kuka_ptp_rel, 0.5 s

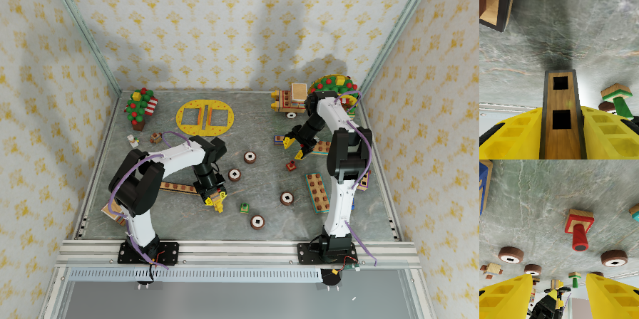R joints 3 125 106 -86 -26 52, 359 -207 92, -27 42 -87, -80 -61 -4, 50. L joints -34 106 69 -65 26 -59, 175 81 57, -42 -24 -88, 44 -90 3, 31. Camera -165 3 954, 49 -1 -87, 0 -100 1

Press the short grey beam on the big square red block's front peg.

R: GRIP(49.9)
L: PTP_REL {A1 -0.20, A2 0.75, A3 -0.90, A4 1.70, A5 -0.24, A6 -0.01}
L: GRIP(0.0)
